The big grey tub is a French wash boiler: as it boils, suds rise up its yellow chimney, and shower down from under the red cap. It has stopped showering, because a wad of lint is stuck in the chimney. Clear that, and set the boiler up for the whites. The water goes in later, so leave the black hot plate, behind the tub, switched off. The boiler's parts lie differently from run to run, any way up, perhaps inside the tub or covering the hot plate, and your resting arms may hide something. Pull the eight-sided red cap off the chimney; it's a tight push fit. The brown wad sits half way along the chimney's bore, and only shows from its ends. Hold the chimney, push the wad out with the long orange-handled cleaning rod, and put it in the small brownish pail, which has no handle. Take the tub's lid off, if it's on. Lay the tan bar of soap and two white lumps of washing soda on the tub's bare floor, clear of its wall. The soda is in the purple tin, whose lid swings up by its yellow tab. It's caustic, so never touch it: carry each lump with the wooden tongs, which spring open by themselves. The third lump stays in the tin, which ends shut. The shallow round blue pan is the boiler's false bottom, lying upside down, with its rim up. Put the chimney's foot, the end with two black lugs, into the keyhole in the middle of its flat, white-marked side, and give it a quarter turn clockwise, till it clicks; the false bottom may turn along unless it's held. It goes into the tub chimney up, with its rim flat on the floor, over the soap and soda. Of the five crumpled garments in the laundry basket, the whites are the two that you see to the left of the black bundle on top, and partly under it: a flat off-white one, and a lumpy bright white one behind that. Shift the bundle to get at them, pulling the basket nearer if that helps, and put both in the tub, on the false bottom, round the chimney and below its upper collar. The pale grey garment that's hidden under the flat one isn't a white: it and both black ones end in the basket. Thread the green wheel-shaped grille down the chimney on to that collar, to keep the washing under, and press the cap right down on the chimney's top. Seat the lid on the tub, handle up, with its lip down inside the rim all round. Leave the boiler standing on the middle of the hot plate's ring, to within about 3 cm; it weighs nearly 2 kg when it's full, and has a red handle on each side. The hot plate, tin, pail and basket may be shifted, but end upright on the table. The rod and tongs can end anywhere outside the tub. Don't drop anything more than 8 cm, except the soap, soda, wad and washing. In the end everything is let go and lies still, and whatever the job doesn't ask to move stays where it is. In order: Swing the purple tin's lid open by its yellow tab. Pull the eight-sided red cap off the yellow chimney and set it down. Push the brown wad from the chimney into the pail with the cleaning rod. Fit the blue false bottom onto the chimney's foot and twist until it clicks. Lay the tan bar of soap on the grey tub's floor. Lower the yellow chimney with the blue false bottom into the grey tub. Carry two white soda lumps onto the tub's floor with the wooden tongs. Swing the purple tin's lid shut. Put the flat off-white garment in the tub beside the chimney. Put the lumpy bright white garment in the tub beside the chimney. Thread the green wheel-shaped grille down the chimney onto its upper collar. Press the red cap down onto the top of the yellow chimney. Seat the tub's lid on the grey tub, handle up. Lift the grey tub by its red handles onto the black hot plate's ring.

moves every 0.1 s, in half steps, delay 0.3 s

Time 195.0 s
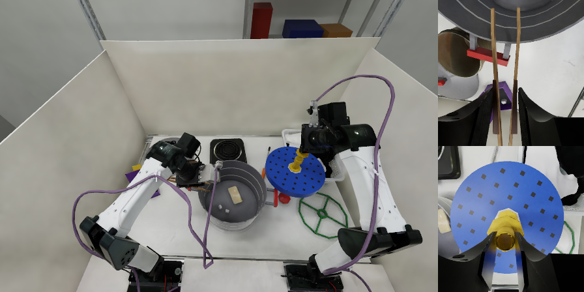C549 R578635364502575566600500498022 L465658340524595519500519402028

L439472489515482483500
L439484487515480483500
L429492488513476481500
L420498494515470481500
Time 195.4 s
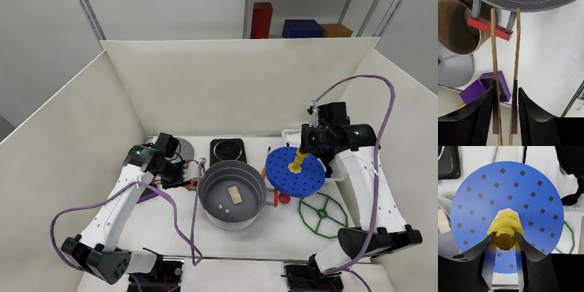C549 R578635364502575566600500498022 L453655338527593525512523403028

L428506498517470481500
L442514501515474483500
L446526509515474481500
L451534515515474479500
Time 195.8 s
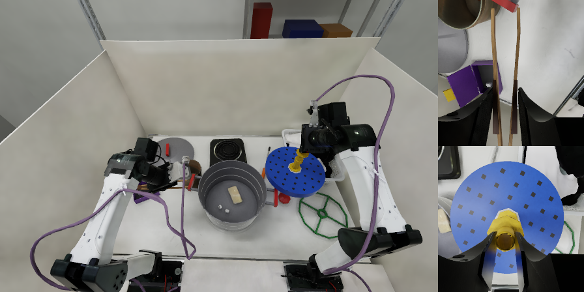C549 R578635364502575566600500498022 L441657336528591531528523407028

L455536518515474479500
L461544522515474479500
L469546528517476477500
L469552530517476477500
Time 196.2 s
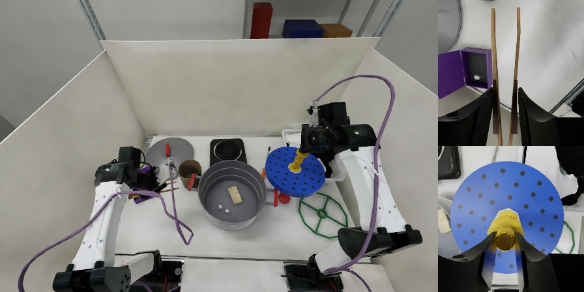C549 R578635364502575566600500498022 L430664335528589536545520413028

L476556533519476475500
L482560537521476473500
L488566537520476469500
L494542534519482475500
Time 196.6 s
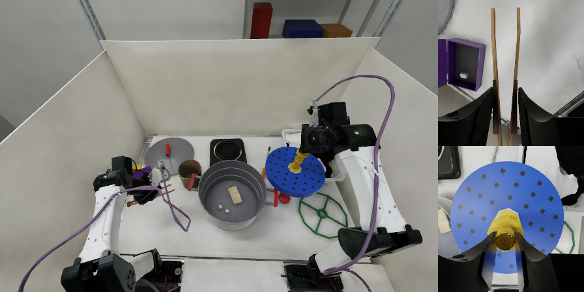C549 R578635364502575566600500498022 L424676335531587539558515420028

L502542536521484473500
L510544536523486473500
L516564531522484467500
L511542527519486473500
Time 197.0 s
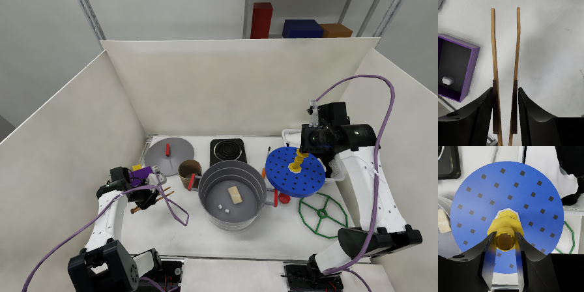C549 R578635364502575566600500498022 L421688337536582544568510427028

L518536529523488473500
L522526531525490473500
L525532523523492473500
L523530521519492475500
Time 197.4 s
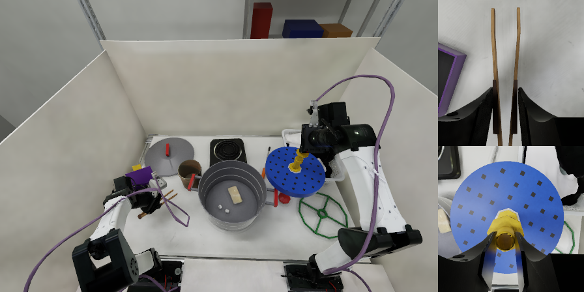C549 R578635364502575566600500498022 L423700337542577549573503432028

L515520525519494481500
L511512525519496485500
L505500524517496489500
L503498520516496491500
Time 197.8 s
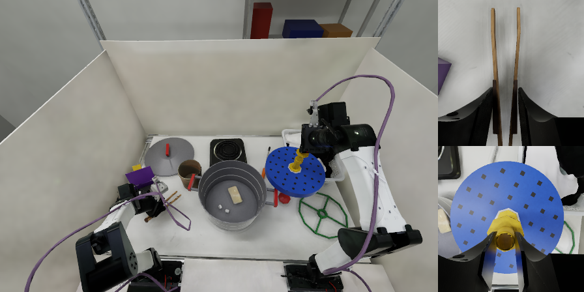C549 R578635364502575566600500498022 L427708337548570553575498434028

L501496518514496493500
L503502514512498493500
L503502510510498493500
L503502510510498493500
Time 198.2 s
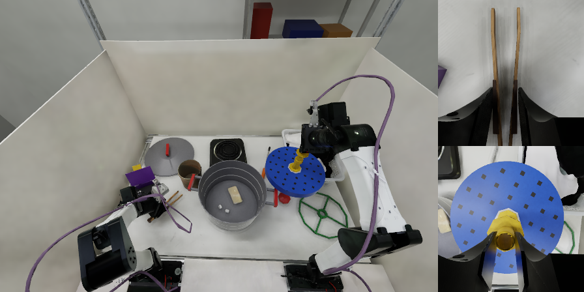C549 R578635364502575566600500498022 L428712339549567556576499435028

L501502512510498493500
L501502512508498494500
L501496510508498494500
L500492508508498494500
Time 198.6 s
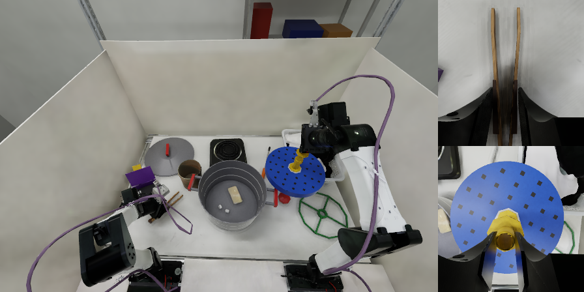C549 R578635364502575566600500498022 L428715339549566556576499435028

L502492504506498494524
L502492504506498494524
L502492502506498494517
L502492502504496496500
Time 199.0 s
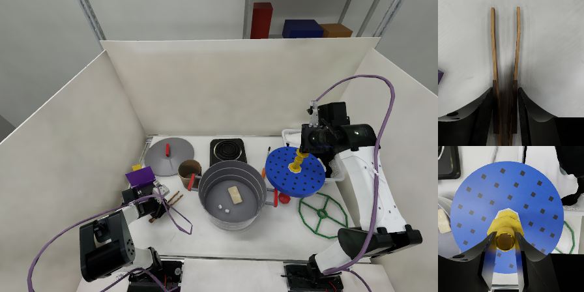C549 R578635364502575566600500498022 L428716340550565557576500435031

L502492502504496496500
L502492502
L502492502
L500494502
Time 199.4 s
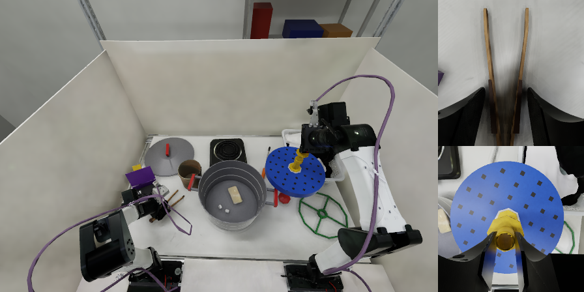C549 R578635364502575566600500498022 L428715340550564558576499435051

L500494502
L500496502
L500496502
hold
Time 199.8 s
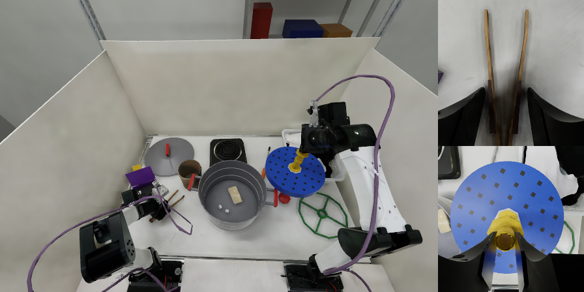C549 R578635364502575566600500498022 L428715340550563559577499436051

hold
hold
R498486500 L500474500
R494470500 L500448500
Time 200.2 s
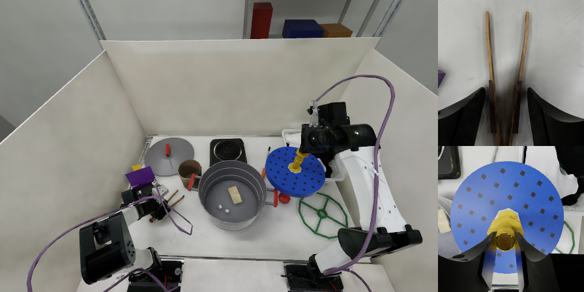C549 R578635364502575566600500498022 L428715340550563560577499436051

R480460501500494500490 L492422506500498500500
R466458502500490500490 L485404517498494498500
R468478496496490498490 L485424517496494498500
R444498493492482498490 L473446523490484495460
R427512492490476499490 L460462532484476493460
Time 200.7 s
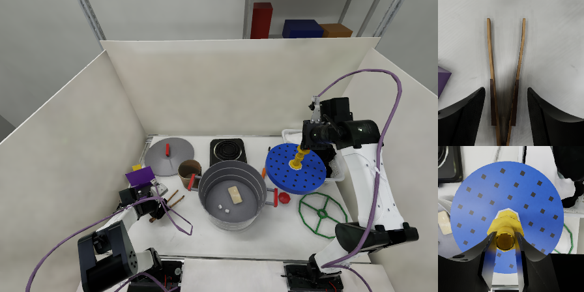C549 R577629365501573568600500498022 L428708341549562561577501436051

R414514492492470498490 L444462547484468495468
R402510493496466498490 L431458562484464499494
R401506491498464498490 L429460560482460501500
R401504491498464498490 L427460560482458501500
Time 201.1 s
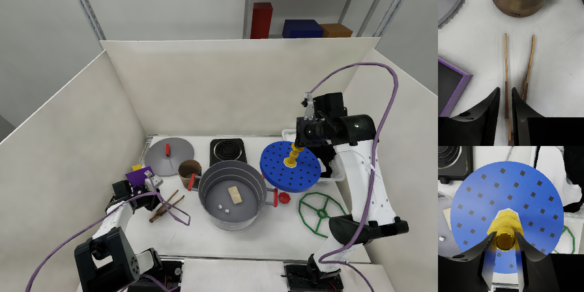C549 R569627365496574567600500507022 L425698345547561563581498441011

R401502489500462500490 L425460558482456503500
R401506483498462500490 L427458556482456503500
R401508479498462500490 L427458556480456505500
R429504486500472500490 L444472539484466505500
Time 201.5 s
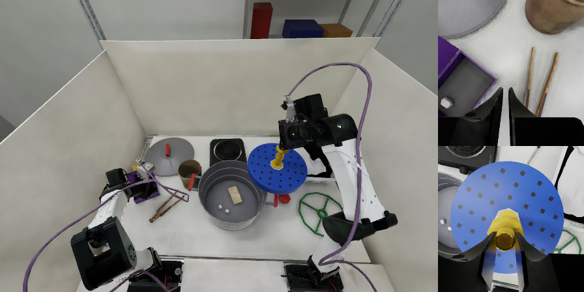C549 R554629364485575565597499524022 L417691354539563567589494454005

R429504482500474500490 L450476537484466505500
R425502478500472500490 L452478535482464505500
R411502475500468500490 L444470545482460507500
R427502482500474500490 L454474538488468507500
